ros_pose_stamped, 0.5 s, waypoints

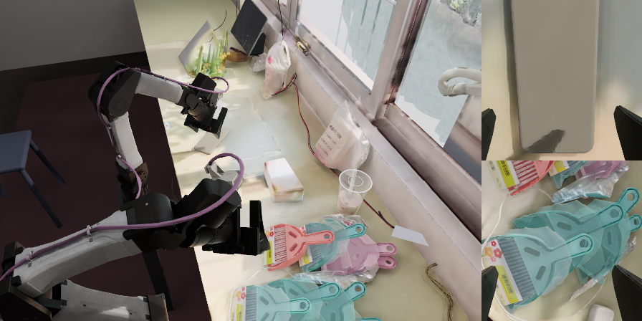R 242 -192 255, 69 36 -63, 69 -59 42, 87. L 289 434 59, 40 42 -82, 73 -68 1, 87. Camera 107 -616 903, 20 70 -68, 96 -29 -1
right_pose: {position: {x: 0.2424, y: -0.1921, z: 0.2546}, orientation: {x: 0.780, y: 0.455, z: 0.429, w: 0.022}}
right_gripper: {position: 0.0870}
left_pose: {position: {x: 0.2887, y: 0.4337, z: 0.0586}, orientation: {x: -0.873, y: -0.382, z: -0.280, w: 0.118}}
left_gripper: {position: 0.0870}

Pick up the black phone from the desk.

right_pose: {position: {x: 0.2423, y: -0.1920, z: 0.2546}, orientation: {x: 0.780, y: 0.455, z: 0.429, w: 0.021}}
left_pose: {position: {x: 0.2903, y: 0.4346, z: 0.0368}, orientation: {x: -0.876, y: -0.381, z: -0.273, w: 0.116}}
